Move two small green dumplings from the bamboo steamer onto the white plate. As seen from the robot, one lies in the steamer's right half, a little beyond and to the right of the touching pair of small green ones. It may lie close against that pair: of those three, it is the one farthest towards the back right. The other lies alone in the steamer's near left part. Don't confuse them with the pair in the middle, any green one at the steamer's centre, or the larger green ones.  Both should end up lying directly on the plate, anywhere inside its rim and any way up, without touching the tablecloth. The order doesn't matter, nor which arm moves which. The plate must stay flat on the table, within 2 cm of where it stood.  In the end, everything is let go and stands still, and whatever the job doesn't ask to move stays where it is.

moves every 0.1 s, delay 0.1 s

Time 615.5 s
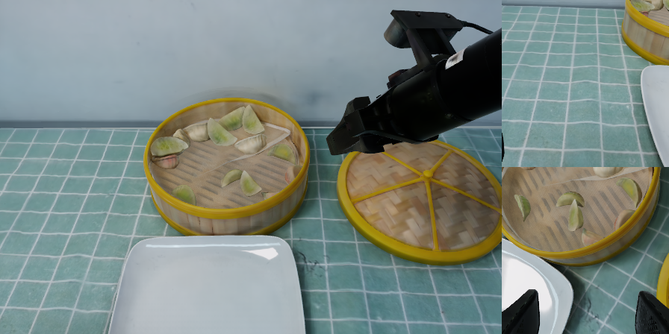C546 R524582341451579536582528550051 L437597287501539592600499500099

R431525530497480502494
R430528524498480503492
R430531520498480503494
R435531512499481503493
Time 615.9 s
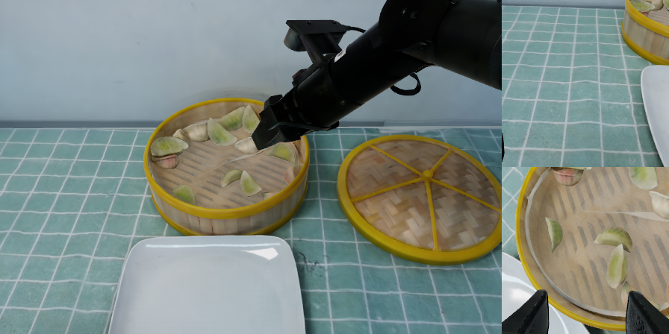C546 R504591351444579524571532563042 L437597287501539592600499500099

R440530507500482504495
R454523501500485503500
R466516498501488503500
R481507497501493502500
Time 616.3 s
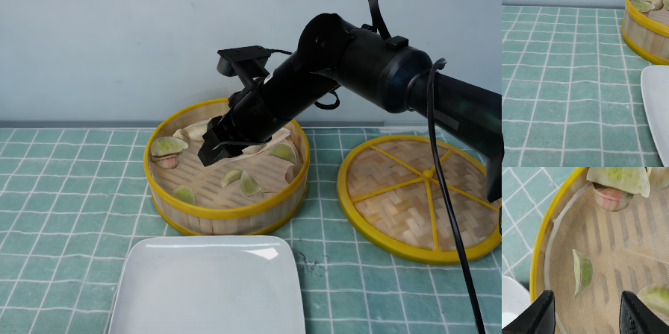C546 R487602354438577513558534574036 L437597287501539592600499500099

R490500497501496501500
R495497498
R497496498
R497498498
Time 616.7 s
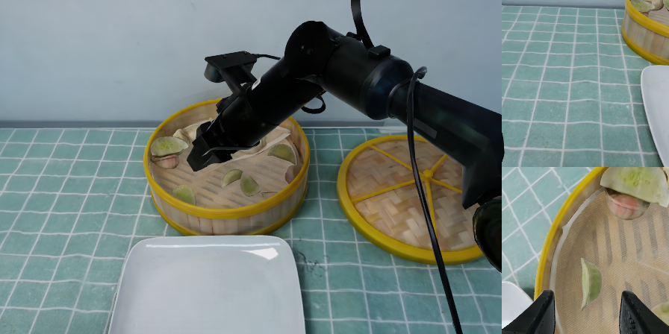C546 R484603354437577511555534576036 L437597287501539592600499500099

R498499498
R498499498
R498500498
hold
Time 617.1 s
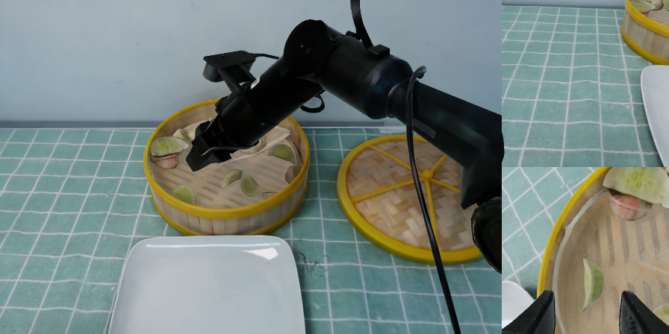C546 R483603354437577511555535576036 L437597287501539592600499500099

hold
hold
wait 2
R494509500500499500500
R488518500500498499500
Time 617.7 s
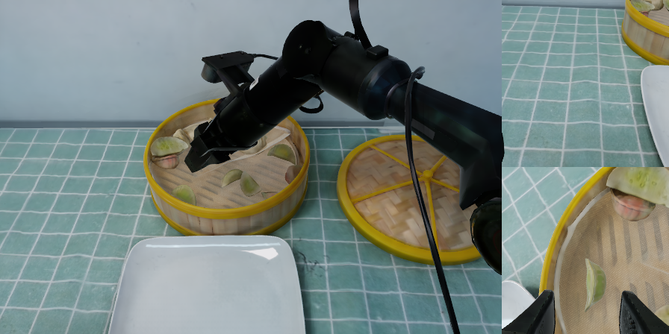C546 R483603353437577510554534577036 L437597287501539592600499500099

R482529500500497498500
R479535500499496498500
R485533500499497497500
R493530500498499497500
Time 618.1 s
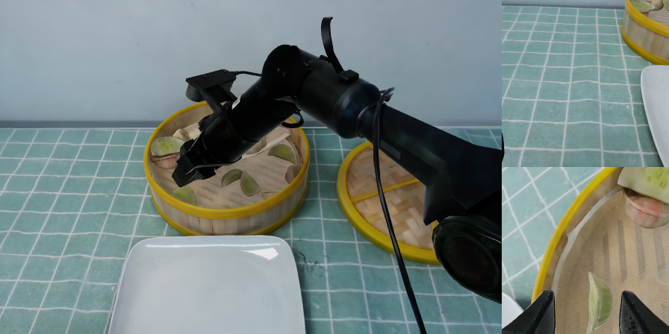C546 R477612353437577507551535579036 L437597287501539592600499500099

R499524501499501497500
R502520502499501498500
R502513503500501498495
R502510503500501498495
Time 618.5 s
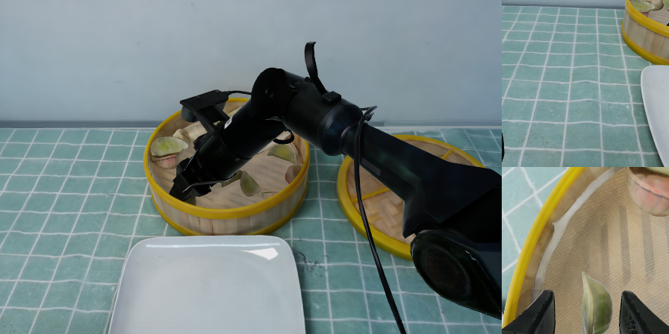C546 R476620352438579505551535578034 L437597287501539592600499500099

R501506503501501499494
R501503503501501499494
R502503502501501499494
R502503502501501499494
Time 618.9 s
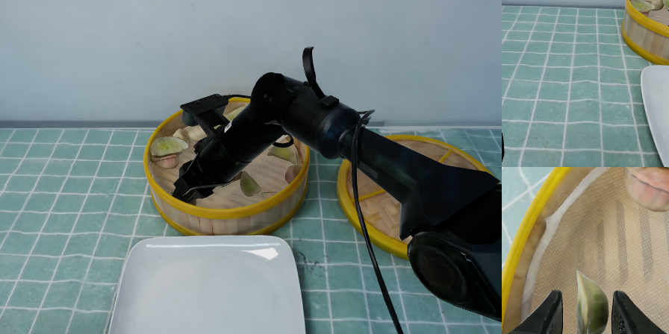C546 R476621352438579505551535578026 L437597287501539592600499500099

R502503502501501499494
R502502502501501499494
R502501501500501499494
R502501500500500499494
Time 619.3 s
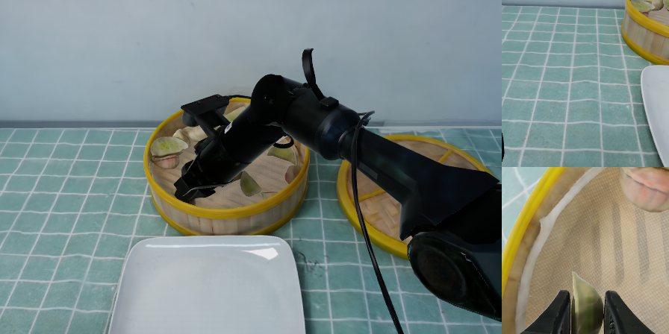C546 R476621353439579506552535578018 L437597287501539592600499500099

R501501500500500499494
R501501500500500499495
R501500500500500500495
R501500500500500500507
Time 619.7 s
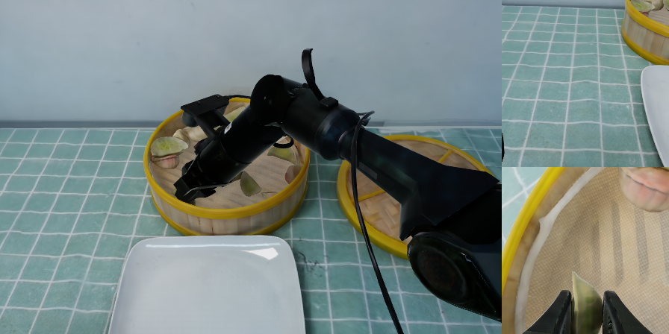C546 R476621353439579506552535578017 L437597287501539592600499500099

hold
hold
hold
R500489500
R499478500501500501500
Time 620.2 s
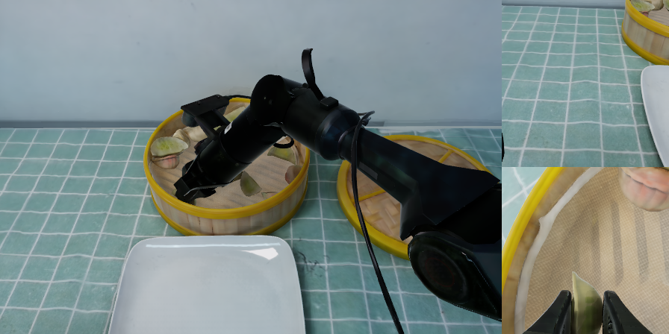C546 R476621353439579506552534578017 L437597287501539592600499500099

R499446501506500505500
R497417502511501510500
R497410489512499511500
R497418476511497511500
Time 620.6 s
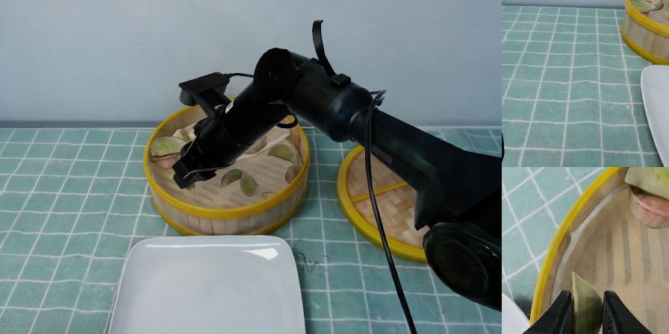C546 R477608352437577509551531580017 L437597287501539592600499500099

R495460454504493506500
R492496438499490501500
R491525430494489496500
R492539429493489495500
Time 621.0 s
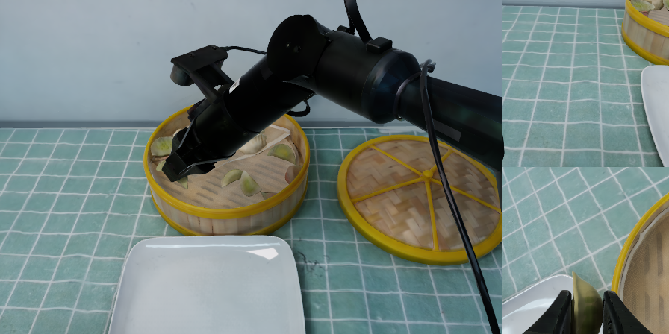C546 R477598334435576505542530586017 L437597287501539592600499500099

R493547445494492496500
R494553460496494498500
R494549481
R495545494
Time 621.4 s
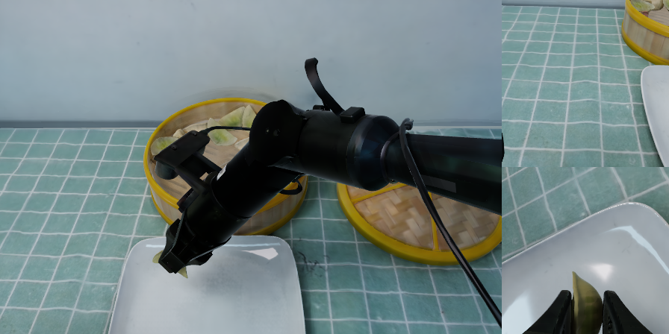C546 R476615317440580493535534587017 L437597287501539592600499500099

R495535502
R495526503
R495513503
R496505502
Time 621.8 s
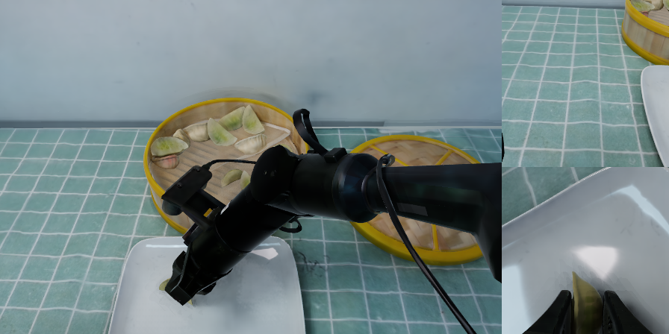C546 R476625317440580493535534587017 L437597287501539592600499500099

R496500502500502502519
R496498502500502501519
R496497502500502501511
R496498501
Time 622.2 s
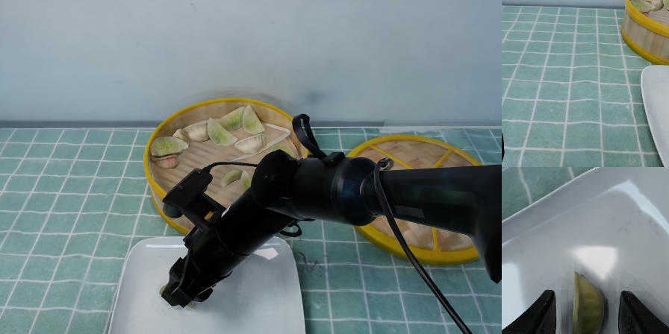C546 R476626317440580494535534587035 L437597287501539592600499500099

R496498502
R497498502
R497498502
R497498502
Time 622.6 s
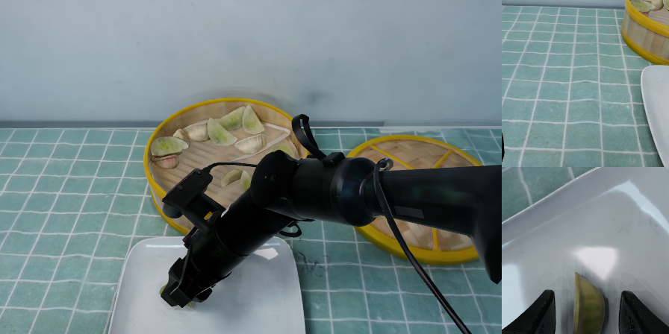C546 R476626317440580494536534587035 L437597287501539592600499500099

R497498501
R498498501
R498498501
R498498501
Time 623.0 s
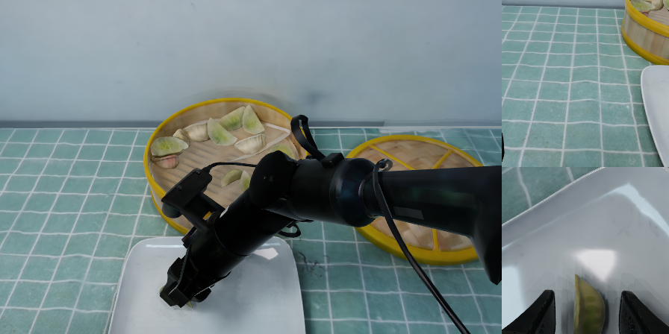C546 R476626317440579494536534587035 L437597287501539592600499500099

hold
hold
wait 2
R500486500
R499472500501500501500
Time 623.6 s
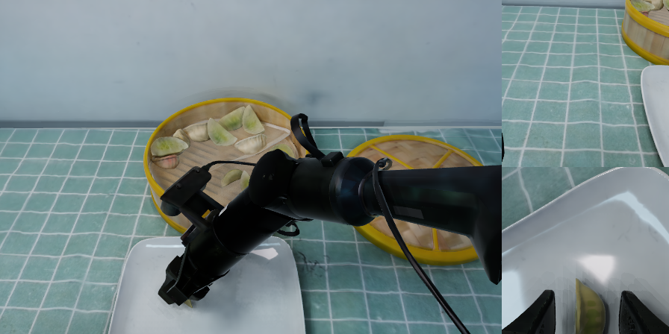C546 R475625317439579495536534587035 L437597287501539592600499500099

R504451504505501498500
R508435508509500494500
R519439520513502487500
R529450530515503481500
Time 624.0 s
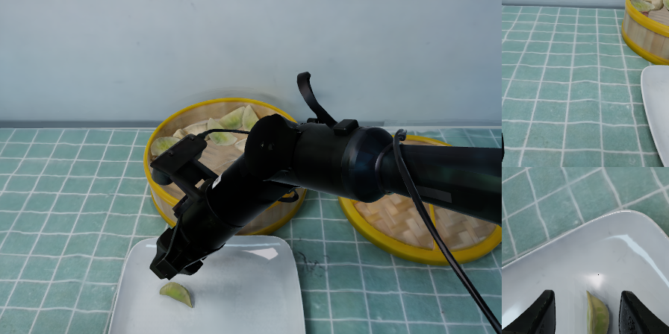C546 R475607321441581502539526588035 L437597287501539592600499500099

R541472544516505478500
R548486554517505478500
R553497561517505479500
R557505567517506479500
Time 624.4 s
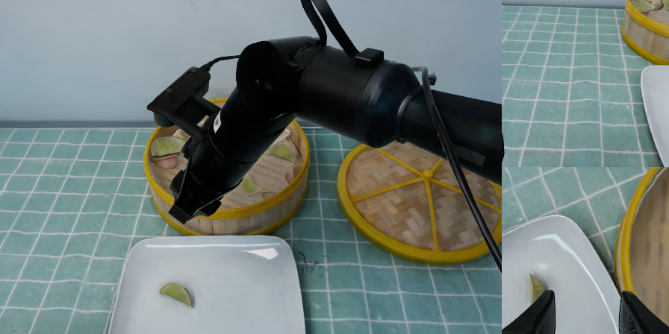C546 R486598336459589521545500589035 L437597287501539592600499500099

R558509568516506479495
R557508567516505479495
R553507562515505481495
R549506556514504483500
